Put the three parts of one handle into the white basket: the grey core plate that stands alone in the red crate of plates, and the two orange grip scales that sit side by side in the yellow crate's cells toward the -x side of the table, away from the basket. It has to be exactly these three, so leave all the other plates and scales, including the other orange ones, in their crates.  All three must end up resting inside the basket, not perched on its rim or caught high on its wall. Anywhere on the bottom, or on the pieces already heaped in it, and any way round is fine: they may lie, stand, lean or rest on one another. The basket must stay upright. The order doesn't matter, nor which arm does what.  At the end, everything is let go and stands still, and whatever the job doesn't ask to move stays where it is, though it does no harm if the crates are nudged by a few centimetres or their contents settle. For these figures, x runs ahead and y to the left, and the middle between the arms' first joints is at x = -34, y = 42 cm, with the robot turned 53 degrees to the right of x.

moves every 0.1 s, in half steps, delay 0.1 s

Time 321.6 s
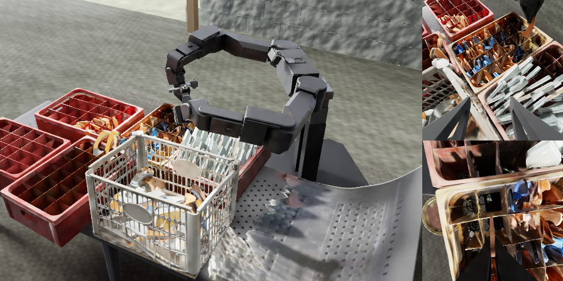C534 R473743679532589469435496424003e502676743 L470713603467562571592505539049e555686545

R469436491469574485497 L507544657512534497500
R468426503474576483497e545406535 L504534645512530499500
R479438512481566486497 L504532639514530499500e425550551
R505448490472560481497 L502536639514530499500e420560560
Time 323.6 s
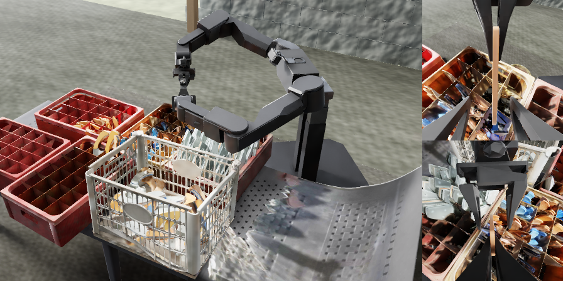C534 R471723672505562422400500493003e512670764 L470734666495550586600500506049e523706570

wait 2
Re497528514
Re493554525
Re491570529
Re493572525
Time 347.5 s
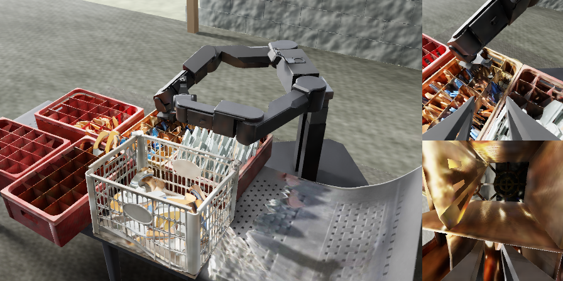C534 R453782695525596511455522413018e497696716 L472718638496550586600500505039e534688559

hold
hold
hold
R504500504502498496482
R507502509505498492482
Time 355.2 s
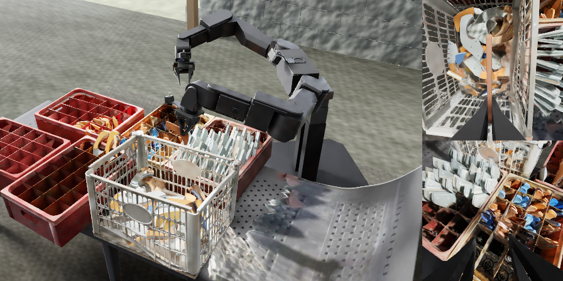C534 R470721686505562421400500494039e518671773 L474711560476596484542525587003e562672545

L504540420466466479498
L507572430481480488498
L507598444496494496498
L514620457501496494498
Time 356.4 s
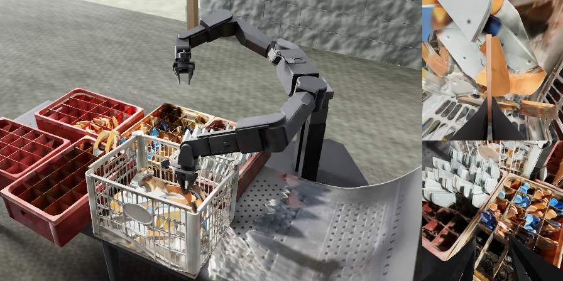C534 R469721686505562422400500494039e518671773 L475763544488594468534534588003e552686546

L503524486
L507522489
L507510491
L505504488
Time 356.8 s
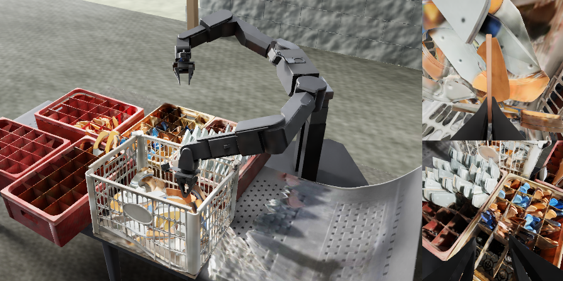C534 R469721686505562422400500494039e518671773 L475765544487594468533534588003e551687546

L505504488
L505504490
L505504490
L503502492
L503502494
L502502496
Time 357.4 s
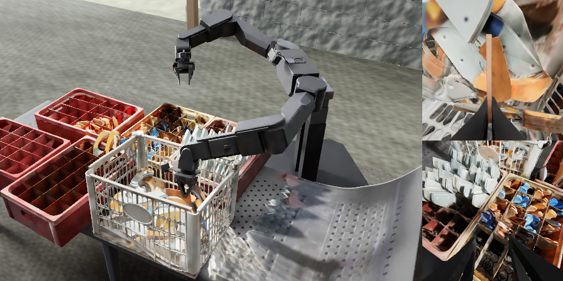C534 R469721686505562422400500494039e518671773 L475765543487594468532535588003e551687546

L502502496
L502502498
L502502496
L502502498
L502502498
L502502498
hold
L502502498
hold
L502502498500500500538
L502502498500500500538
L500500500500500500527
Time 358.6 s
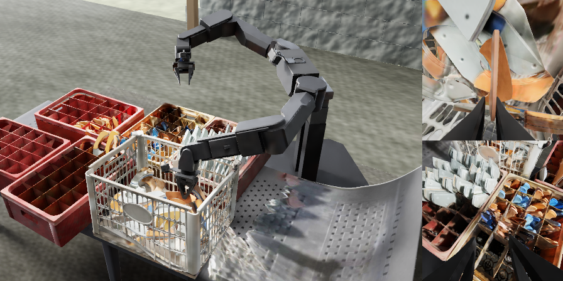C534 R469721686505562422400500494039e518671773 L476766542488594468532535588033e552687546

L496494504500502500507
L495494506
L493494505
L496496504
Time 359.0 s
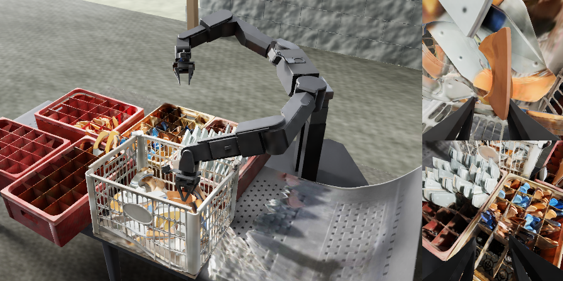C534 R469721686505562422400500494039e518671773 L476766542488594468532534588039e552687546

L496496502
L498496502
L501472510
L504446519
L497424528
L500418524
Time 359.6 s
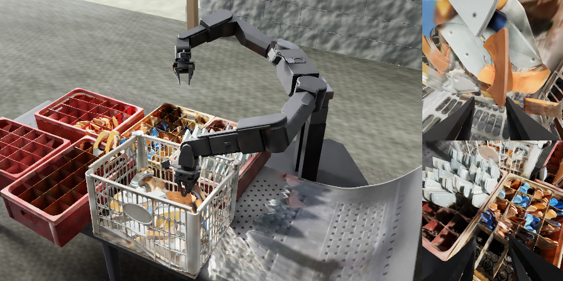C534 R469721686505562422400500494039e518671773 L476757544489593466532536588039e553684546

L494406520
L490396517
L485390515
L483390512
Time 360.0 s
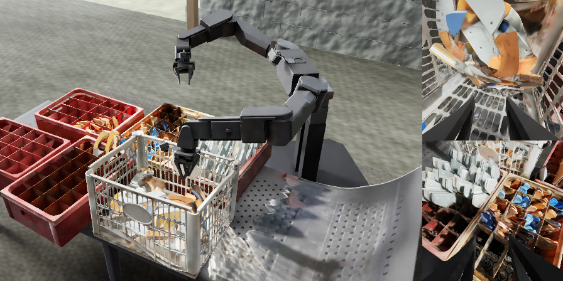C534 R469721686505562422400500494039e518671773 L476738546489594467533535588039e556677546

L485432509
L489474509e497480510
L499502506e497490506
hold
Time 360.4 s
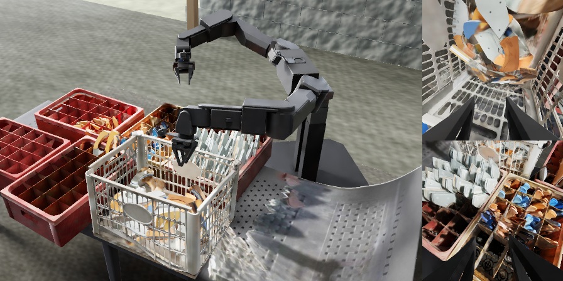C534 R469721686505562422400500494039e518671773 L475730546488594467532535588039e557673547

L497498506
L495496508
L497498506
L497498506
hold
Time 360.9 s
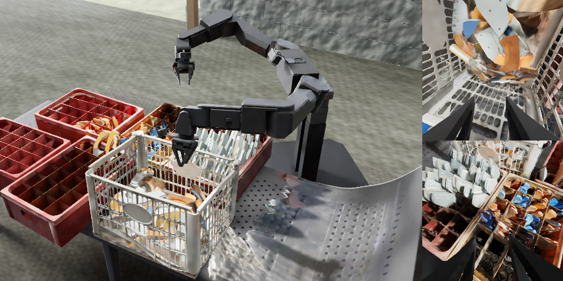C534 R469721686505562422400500494039e518671773 L474729547488594467532535588039e557672547

hold
hold
hold
hold
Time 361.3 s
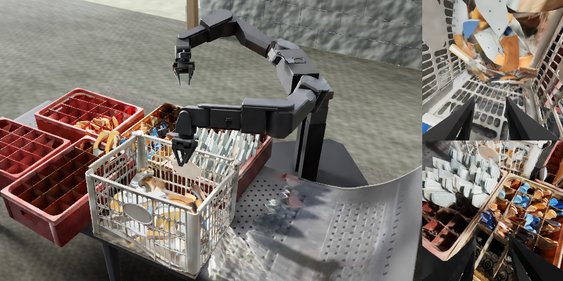C534 R469721686505562422400500494039e518671773 L474729547488594467532535588039e557672547

hold
hold
hold
hold
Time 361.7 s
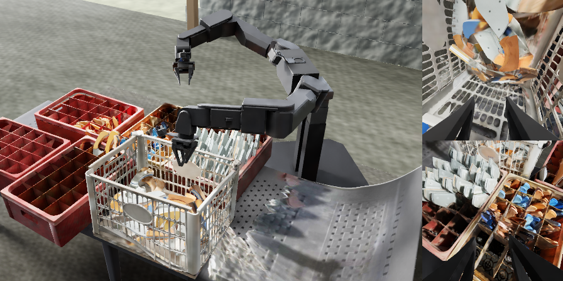C534 R469721686505562422400500494039e518671773 L474729547488594467532535588039e557672547

hold
hold
hold
hold
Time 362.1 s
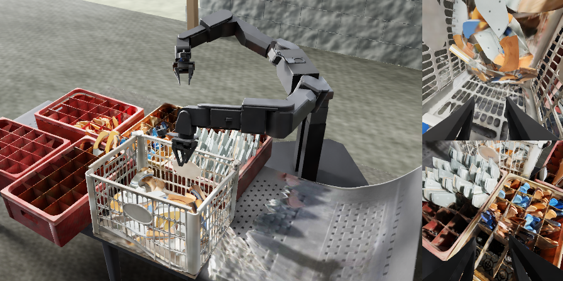C534 R469721686505562422400500494039e518671773 L474729547488594467532535588039e557672547

done
